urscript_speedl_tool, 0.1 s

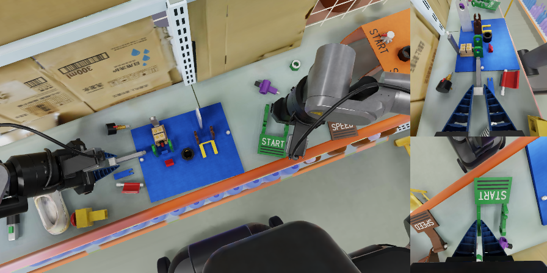R 213 814 198, 0 100 0, -99 0 16, 8. L -228 801 87, 66 71 24, 30 4 -95, 22. Camera 846, 0 98 19, 100 0 0

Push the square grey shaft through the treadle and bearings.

speedl(in_tool([0.000, 0.000, 0.000, 0.00, 0.00, 0.00]), a=5) # right
rq_move(255) # right
speedl(in_tool([0.000, 0.000, 0.000, 0.00, 0.00, 0.00]), a=5) # left
rq_move(255) # left
